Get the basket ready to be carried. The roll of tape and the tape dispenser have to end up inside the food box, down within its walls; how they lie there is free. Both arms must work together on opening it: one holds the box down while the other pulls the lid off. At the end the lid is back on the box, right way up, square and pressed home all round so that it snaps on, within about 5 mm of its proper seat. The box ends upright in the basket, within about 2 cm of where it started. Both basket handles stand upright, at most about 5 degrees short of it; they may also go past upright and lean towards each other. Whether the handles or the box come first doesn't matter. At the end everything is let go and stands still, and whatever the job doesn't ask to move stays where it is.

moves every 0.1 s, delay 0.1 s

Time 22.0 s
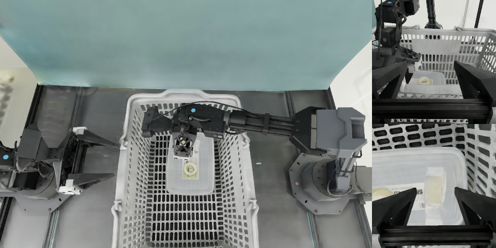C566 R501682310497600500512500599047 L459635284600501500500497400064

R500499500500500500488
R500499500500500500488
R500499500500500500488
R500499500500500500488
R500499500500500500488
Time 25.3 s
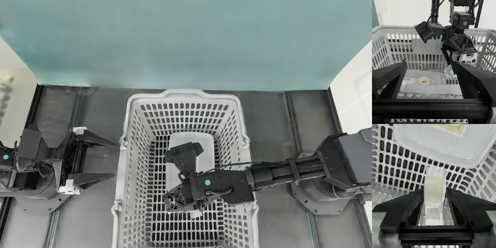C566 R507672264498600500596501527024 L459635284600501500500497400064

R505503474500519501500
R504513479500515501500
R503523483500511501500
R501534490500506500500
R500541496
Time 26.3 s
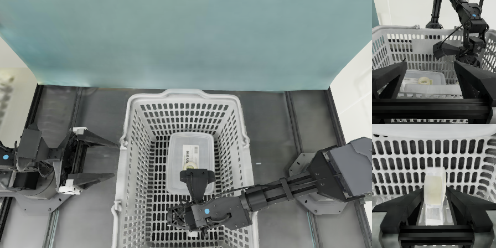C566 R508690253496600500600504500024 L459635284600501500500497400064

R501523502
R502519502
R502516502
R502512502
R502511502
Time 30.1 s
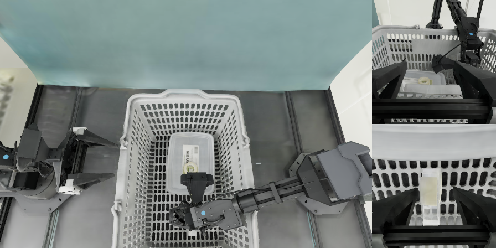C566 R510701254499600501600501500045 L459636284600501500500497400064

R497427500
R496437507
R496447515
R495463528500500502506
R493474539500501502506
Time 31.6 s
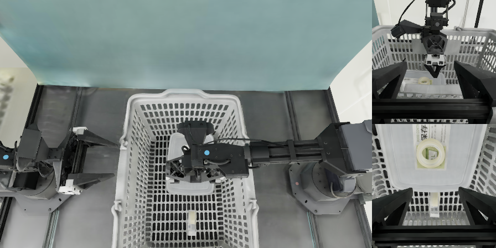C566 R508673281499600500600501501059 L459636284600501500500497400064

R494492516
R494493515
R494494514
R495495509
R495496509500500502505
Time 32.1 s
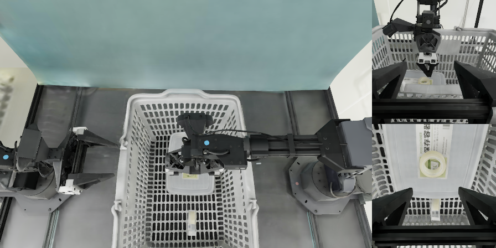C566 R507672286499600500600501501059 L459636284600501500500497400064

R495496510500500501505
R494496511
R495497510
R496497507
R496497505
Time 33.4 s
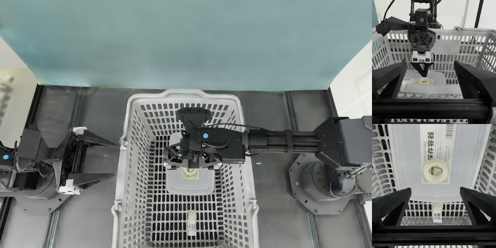C566 R506671289498600500600502501064 L459636284600501500500497400064

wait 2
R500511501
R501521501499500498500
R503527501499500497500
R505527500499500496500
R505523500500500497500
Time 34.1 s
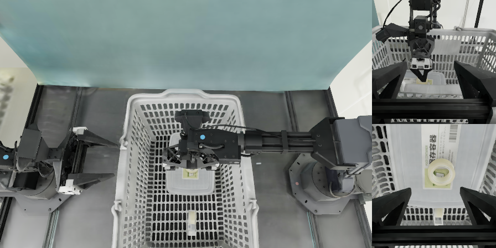C566 R505676290498600500600502501064 L459636284600501500500497400064

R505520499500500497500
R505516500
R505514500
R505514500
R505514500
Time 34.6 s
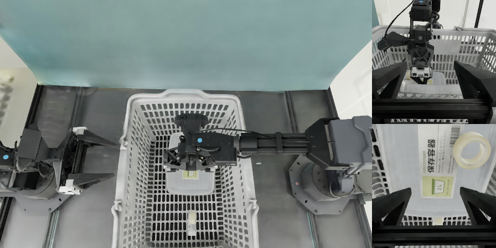C566 R505682290499600499600501501064 L459636284600501500500497400064

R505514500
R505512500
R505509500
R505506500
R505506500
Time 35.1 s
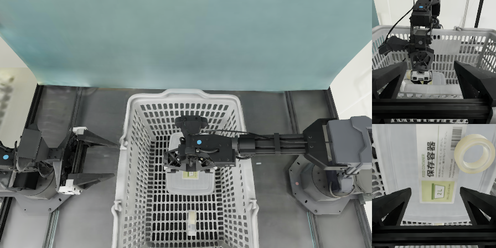C566 R505685290499600499600501501064 L459636284600501500500497400064

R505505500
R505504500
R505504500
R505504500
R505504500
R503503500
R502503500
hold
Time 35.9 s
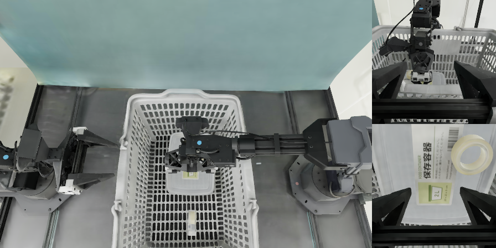C566 R506686290501600499600499501064 L459636284600501500500497400064

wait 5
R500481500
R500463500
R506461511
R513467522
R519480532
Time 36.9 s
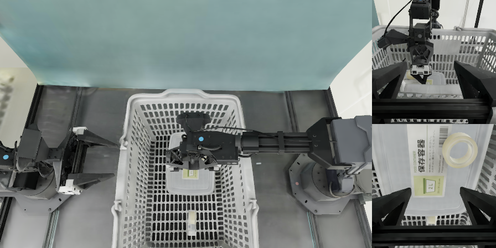C566 R509679291503600499600497501064 L459636284600501500500497400064

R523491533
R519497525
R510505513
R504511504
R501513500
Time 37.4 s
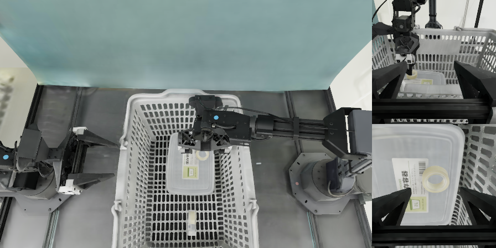C566 R516678302502600499600498500064 L459636284600501500500497400064

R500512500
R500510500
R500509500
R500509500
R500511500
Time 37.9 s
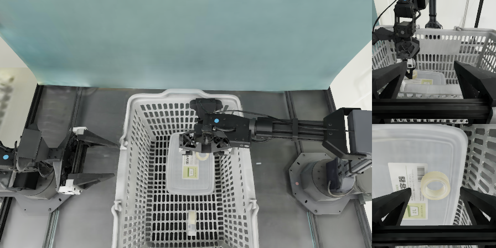C566 R516682302500600500600500500064 L459636284600501500500497400064

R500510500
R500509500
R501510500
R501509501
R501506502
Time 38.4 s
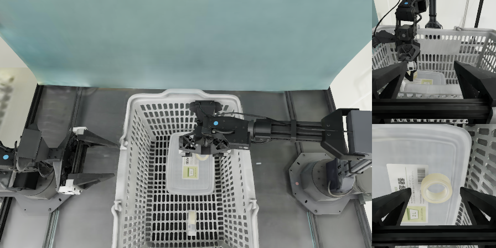C566 R516684302500600500600500501064 L459636284600501500500497400064

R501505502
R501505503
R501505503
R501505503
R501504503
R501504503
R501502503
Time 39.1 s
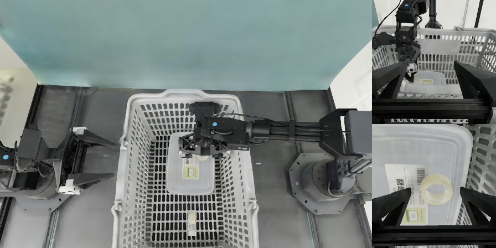C566 R516686301500600499600500501064 L459636284600501500500497400064

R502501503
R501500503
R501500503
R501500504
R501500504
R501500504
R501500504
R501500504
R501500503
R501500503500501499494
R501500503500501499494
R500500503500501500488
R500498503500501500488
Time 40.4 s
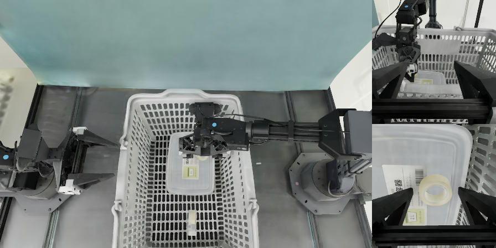C566 R516686301501600499600499501056 L459636284600501500500497400064

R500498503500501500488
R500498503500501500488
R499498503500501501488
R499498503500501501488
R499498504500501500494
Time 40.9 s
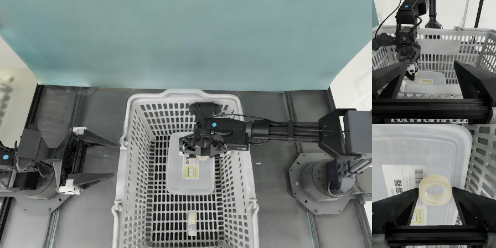C566 R516686301501600499600499501042 L459636284600501500500497400064

R499498504500501500494
R499498504500501501494
R499499504500501501504
R499498504
R499498504
R499498504
R499498504
R499498504
R499498504
R499498503
R499498503
R499498503
R499498503
R499498503
R498484501
R497469499
R495463498
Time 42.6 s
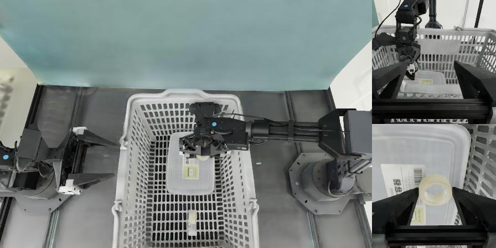C566 R517685301503600498600497501042 L459636284600501500500497400064

R488468485
R482476466501499503500
R481482460501497503500
R479489451501495502500 L506498499500500505500
R478495449500496501500 L512496499500501510500
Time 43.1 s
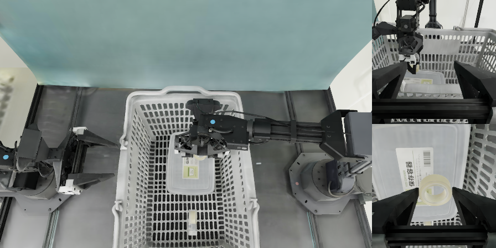C566 R513676297502600499600498497042 L460636284600502501501496400064

R478497447500497501500 L516491498500501512500
R478496446500496502500 L517489498501501513500
R478497445500496502500 L516489499501501513500
R479496445500496502500 L515488499501501513500
R479495445500497501500 L513488499500501513500
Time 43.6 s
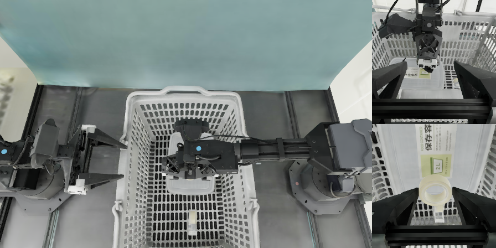C566 R505677282502600499600498498042 L466635283597522499500496400064

R480495444500497501500 L512488499500501512500
R481495445500496501500 L511488499501501512500
R481496444500496502500 L510488500501500512500
R482496443500496502500 L508487500501500513500
R484496445500496502500 L507486500501500512500
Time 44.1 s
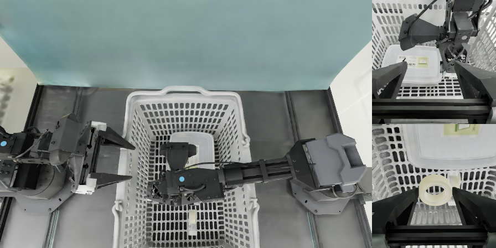C566 R496678266503600499600497498042 L470633282590544497499496400064

R486505449500497502500 L506485499501501514500
R488516453500497502500 L505485499501501516500
R493512463500497502500 L503487499500501511500
R498517471500497502500 L501488499500501508500
R500523477500497503500 L501488500500501506500
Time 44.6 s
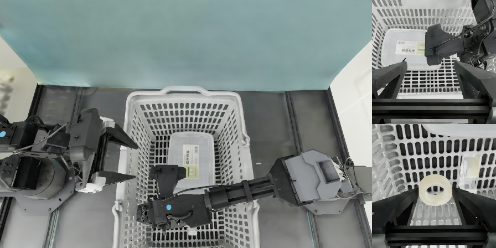C566 R490685254503600500600497498042 L472631281578563497499496400064

R502531480500497502500 L501489500501501506500
R504521480500497501500 L501489500501500503500
R505518480500497500500 L500490501501500501500
R505517480500497500500 L500490501500500501500
R505519480500497500500 L500491500
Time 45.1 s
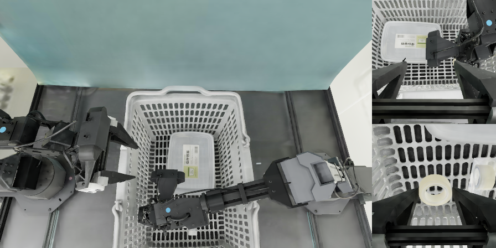C566 R490696254502600500600498498042 L472630281572570496499496400064

R506515480500497500500 L501490501
R506511480500497501500 L501491500500500499500
R505508480500497501500 L501491500
R505505480500497501500 L500491500500500499500
R505504480500497500500 L500491501
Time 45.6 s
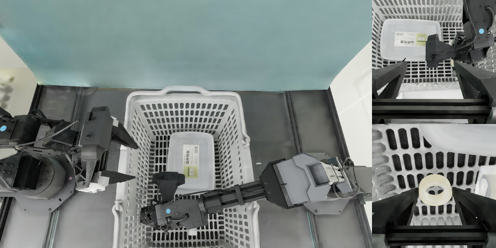C566 R490703254502600500600498498042 L472630281570571496498496400064

R505505480500497500500 L500491501
R505504480500497500500 L501492501
R505503480500497501500 L501492501
R506502480500497500500 L501492501
R505500480500497500500 L501492501
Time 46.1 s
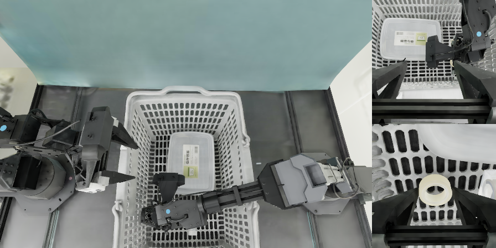C566 R490706254502600500600498497042 L472630281569572496498496400064

R506499480500497500500 L500491501
R506499480500497500500 L500491501
R505499480500497500500 L500493501
R505499480500497500500 L500493501
R506499480500497500500 L500493501
R506499480500497500500 L500494501
R505499480500497500500 L500494501
R505499480500497500500 L500494501
R506499480500497500500 L500494501
R506499480500497500500 L500494501
R505499480500497500500 L500494501
R505499480500497500500 L500494501
R506499480500497500500 L500494501
R500500500500500500500 L500500500500500500500
hold
R501500497
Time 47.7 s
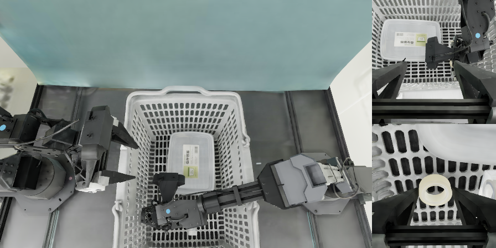C566 R490707254502600499600498497042 L473629281570572496498496400064

R501500495
R502500492
R502500491
R502500491
R502500491501498500515
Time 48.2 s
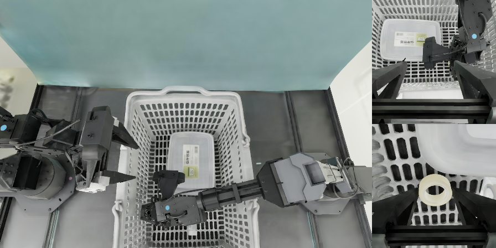C566 R489707255502600499600498496042 L473629281569572496498496400064

R502500491501498500515
R502498489500498500510
R502497487
R502497487
R502497488
R502497488
R502497488
R502497488
R502497488
R502497489
R502497489
R502498490
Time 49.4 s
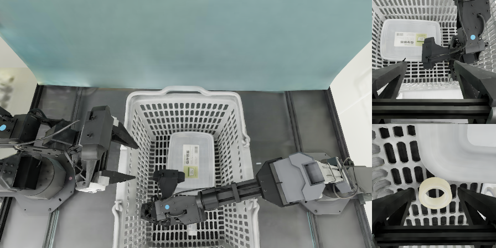C566 R489707256502600500600498496056 L473629281570572496498496400064

R501498493
R500498496
R500498497
R500497497
R500497497
R500498497
R500498497
R500498497
R500498497
R500498497
R500498497
R501483498
R502468499
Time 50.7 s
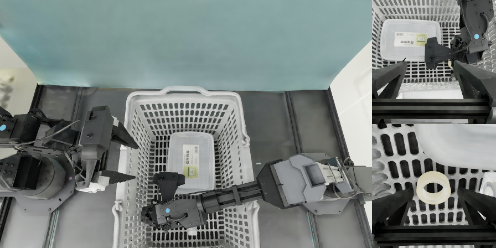C566 R490707254503600500600497497056 L473629281570572496498496400064

R500460502
R498453504500500503500
R499451506500501503500
R500454507
R502454508
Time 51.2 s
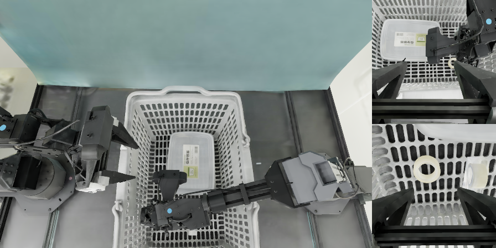C566 R492693253504600500600496498056 L473629281570572496498496400064

R503452508
R503455508
R506456507501498503500
R510456507502496503500
R510458506502496503500
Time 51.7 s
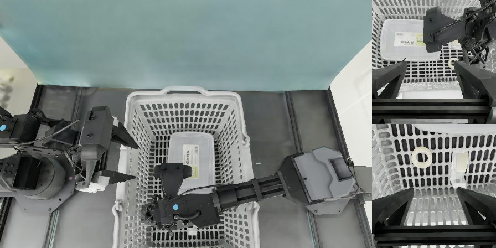C566 R495677254504600501600496499056 L473629281570572496498496400064

R512458504503494503500
R516458503504493503500
R515461502504493503500
R517461502504492503500
R518461504504492502500
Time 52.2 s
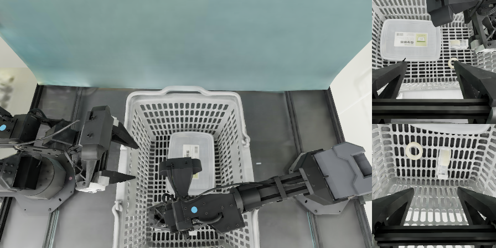C566 R502662254502600506599498510056 L473629281570572496498496400064

R517463503504493502500
R518463503504492502500
R520462503505491503500
R514471504503493502500
R514475504504491502500
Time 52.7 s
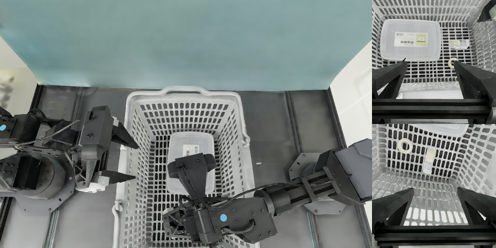C566 R510647254500599511597497523056 L473629281570572496498496400064

R515478505506487501500
R518478505508483501500
R520482505509481500500
R519487506509480499500
R518489507509480499500
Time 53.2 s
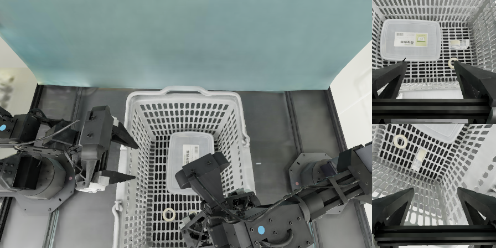C566 R517638254495598519588496547056 L473629281570572496498496400064

R518491507510481499500 L505504497505500506500
R517492507510481499500 L511508495510500512500
R516493506510480499500 L516510491514501517492
R516495506510480499500 L517509492515501517492
R515495506510480499500 L516510494515501517491
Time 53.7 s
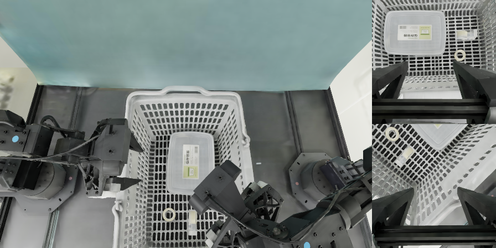C566 R526633255488595529568487572056 L476632279558581504498507400059

R515495506509480499500 L516509494515500517495
R515496506509480499495 L517510494516500518493
R514495506510480500495 L517510494516500517495
R514495506510480500500 L517512494515500517494
R514496505510480499500 L517513495515500517500
